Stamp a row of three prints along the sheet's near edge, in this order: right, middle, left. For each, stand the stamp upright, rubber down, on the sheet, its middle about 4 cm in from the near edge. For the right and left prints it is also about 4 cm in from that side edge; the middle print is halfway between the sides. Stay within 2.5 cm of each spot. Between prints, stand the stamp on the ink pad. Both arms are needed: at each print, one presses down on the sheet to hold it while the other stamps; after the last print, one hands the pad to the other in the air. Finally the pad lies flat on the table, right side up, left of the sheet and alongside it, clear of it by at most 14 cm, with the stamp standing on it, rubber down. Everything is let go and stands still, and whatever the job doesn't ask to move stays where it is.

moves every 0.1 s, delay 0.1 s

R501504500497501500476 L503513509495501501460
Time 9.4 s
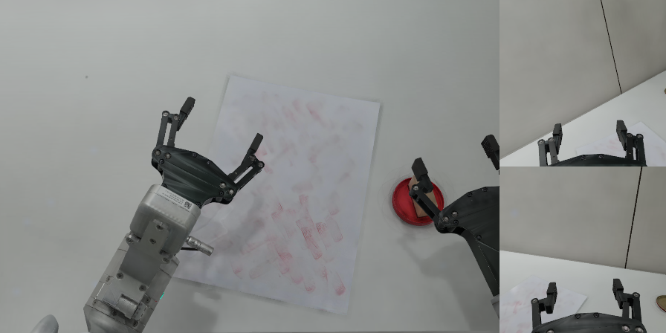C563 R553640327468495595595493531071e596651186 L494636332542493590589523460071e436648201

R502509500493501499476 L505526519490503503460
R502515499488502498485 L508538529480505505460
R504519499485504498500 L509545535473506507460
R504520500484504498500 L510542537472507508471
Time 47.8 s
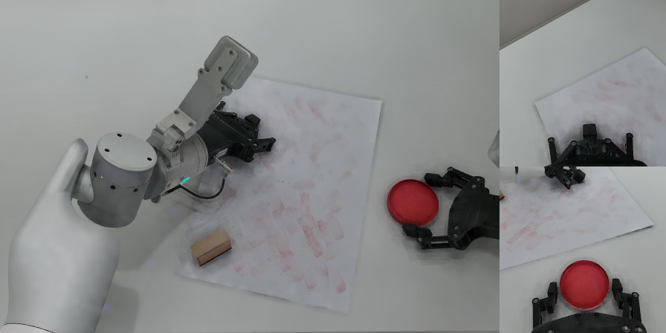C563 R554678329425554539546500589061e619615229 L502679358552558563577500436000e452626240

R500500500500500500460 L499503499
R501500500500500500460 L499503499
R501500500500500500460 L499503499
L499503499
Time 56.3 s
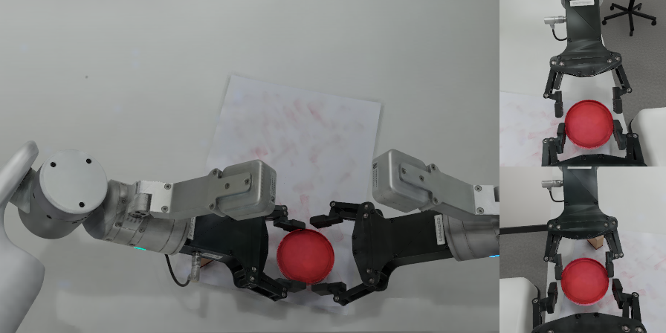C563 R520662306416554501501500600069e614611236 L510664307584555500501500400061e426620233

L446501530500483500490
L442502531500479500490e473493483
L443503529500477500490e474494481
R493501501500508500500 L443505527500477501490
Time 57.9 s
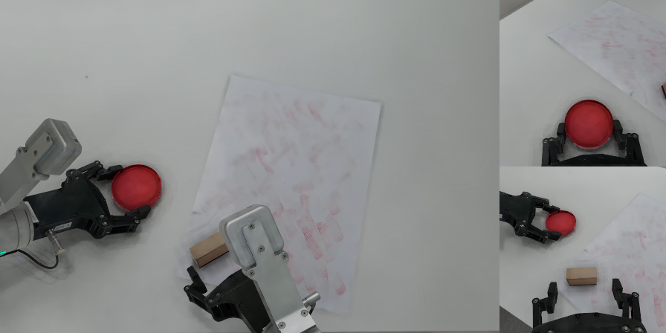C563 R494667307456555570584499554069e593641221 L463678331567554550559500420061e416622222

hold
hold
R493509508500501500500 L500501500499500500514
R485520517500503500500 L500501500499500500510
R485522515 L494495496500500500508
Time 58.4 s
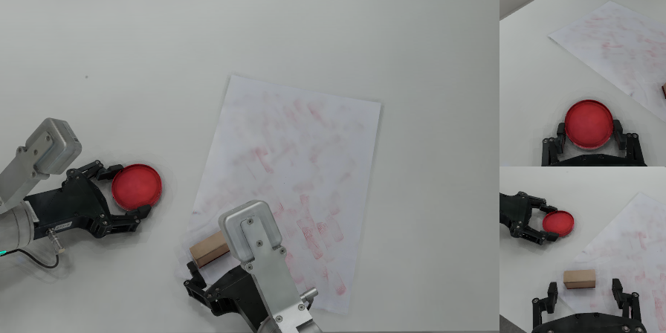C563 R492671311457555572586500551069e591641222 L464678331568554550559500419067e415622221

R490519511 L488489493
R496510506500500500460 L478480489
R498503501500499500460 L471474487
R498499500500499500460 L465474487
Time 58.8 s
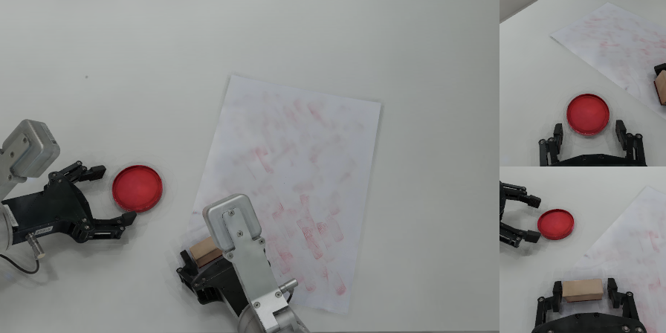C563 R490676313457556571586500552045e586641223 L456672327568555549559500419069e410619217

R499499500500500500460 L464475487
R500500500500500500460 L472480490
R499500500500500500460 L479485493
L491491496
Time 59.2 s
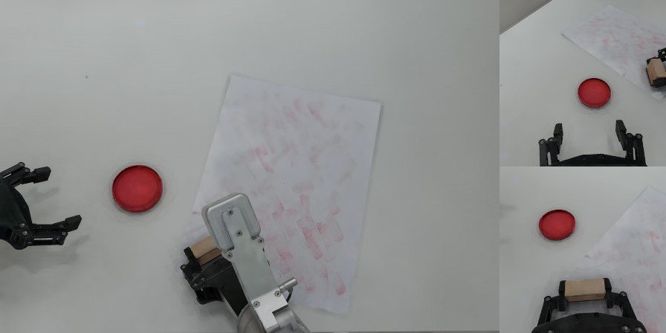C563 R490676314457556571586500552045e586641224 L445665322567555550559500420069e405615212

L497495499
L502497500
L501498500
L501498500
L501498500
L501498500
L501498500
L501498500
L501498500
hold
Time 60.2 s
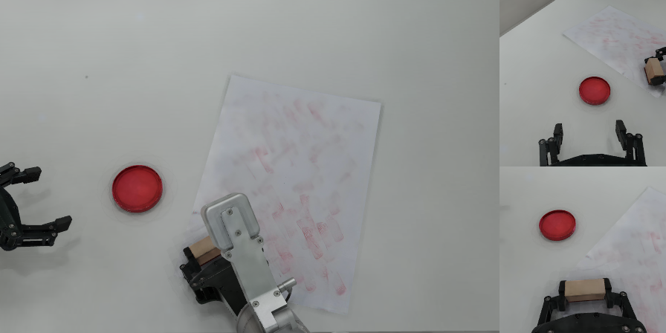C563 R489676314457556571586500552045e586641224 L444664322567555550559500420069e404614212

hold
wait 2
R500493500
R500487500
R485480514
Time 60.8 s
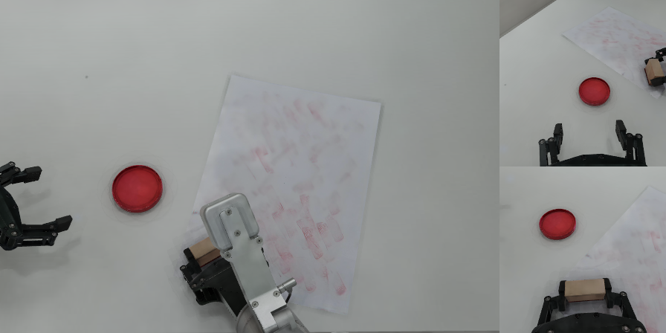C563 R489674313457556571586500552045e583640226 L444664322568554550559500420069e404614212

R472479527
R458484539
R452493545
R458503538
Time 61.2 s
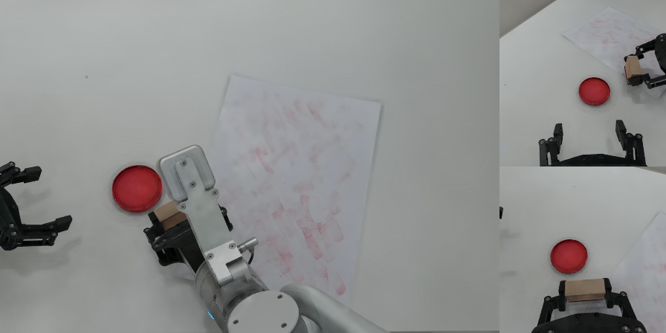C563 R474669327457556571586501552045e571635233 L444664322568554550559500420069e404614212

R468510529
R485514515
R496511505
R501508501e502496504
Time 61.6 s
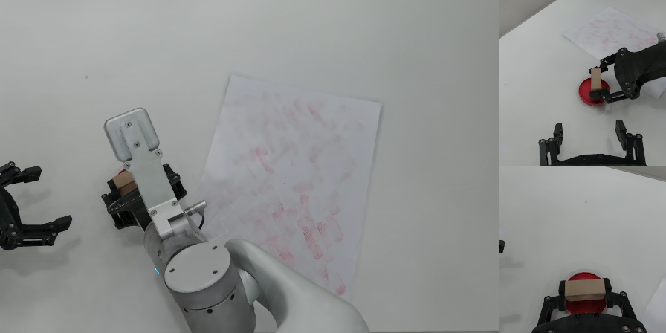C563 R466673334457556571586500552045e558629238 L444664322568554550559500420069e404614212

R500503500e503496504
R502501501
R503501501
R503501501
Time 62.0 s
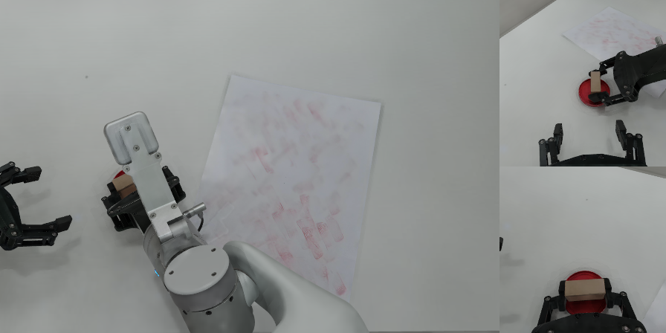C563 R465674334457556571586500552045e558628238 L444664322568554550559500420069e404614212

R502501501
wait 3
R501502500
R501502500500500500515
R501502500500500500515
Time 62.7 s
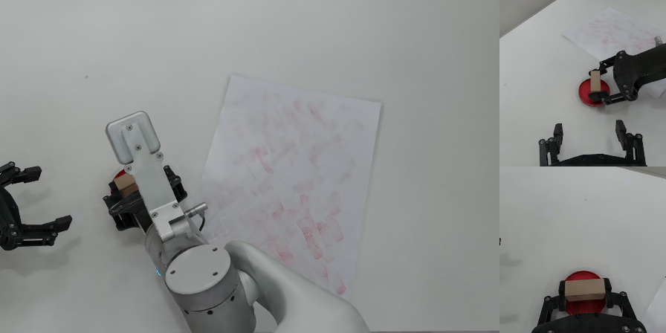C563 R465674334457556571586500552045e558628238 L444664322568554550559500420069e404614212

R501502500500500500513
hold
hold
hold
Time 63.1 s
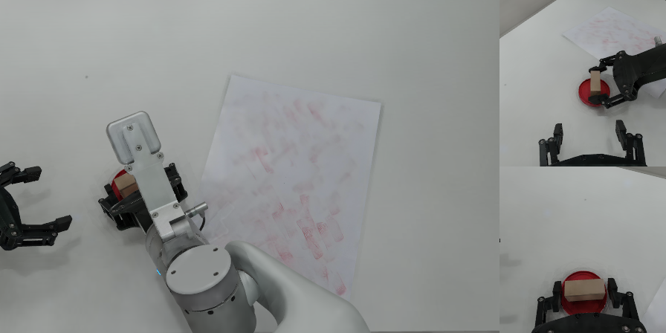C563 R465674334457555571586500552058e559628238 L444664322568554550559500420069e404614212

hold
R503487495500500500512
R505474490500500500512
R512463477501500501508
R520461464e539510495
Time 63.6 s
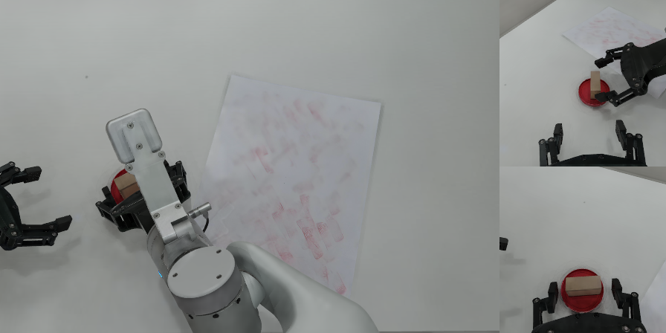C563 R469666329458556572586499551069e564630238 L444664322568554550559500420069e404614212

R519469464e535509494
R515477470
R507489483
R502496495
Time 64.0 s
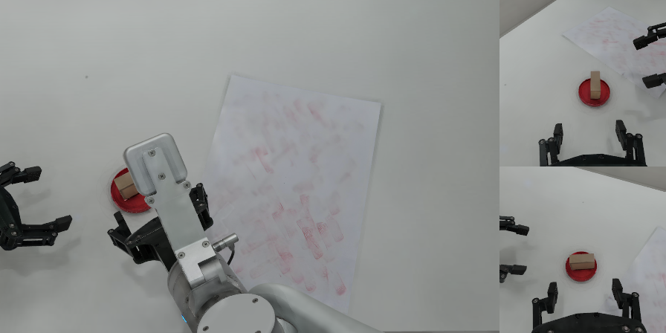C563 R475657318457555572586499552069e574633236 L444664322568554550559500420069e404614212

hold
hold
hold
hold
hold
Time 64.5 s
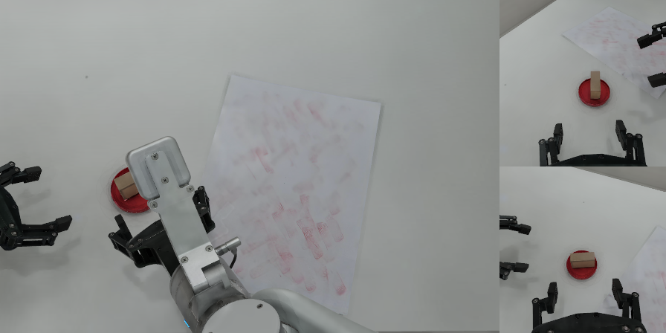C563 R475657318457555572586500552069e575633235 L444664322568554550559500420069e404614212

hold
hold
hold
hold
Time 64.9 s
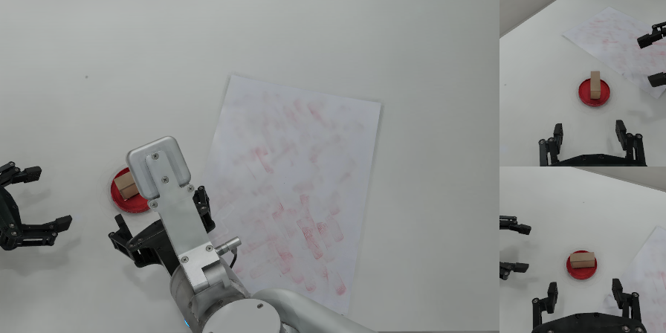C563 R475657318457555572586500552069e575633235 L444664322568554550559500420069e404614212

hold
hold
hold
hold
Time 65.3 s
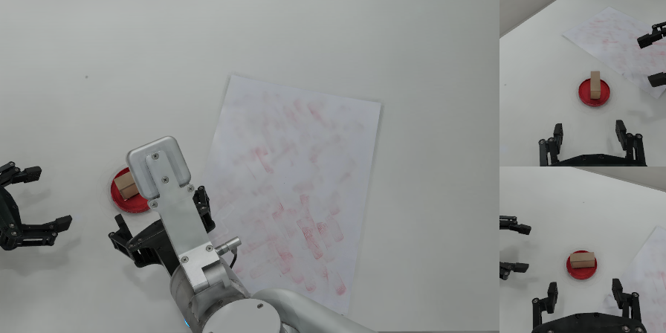C563 R475657318457555572586500551069e575633235 L444664322568554550559500420069e404614212

hold
hold
hold
hold
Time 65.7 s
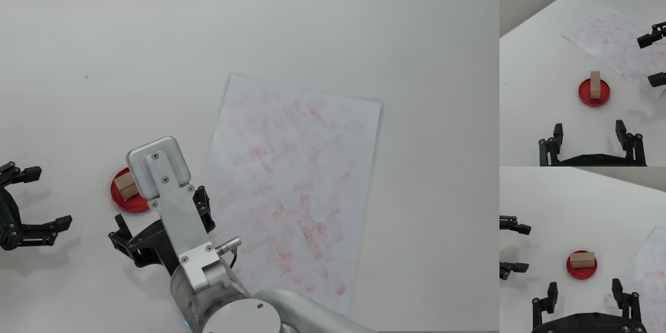C563 R475657318457555572586500551069e575633235 L444664322568554550559500420069e404614212

done
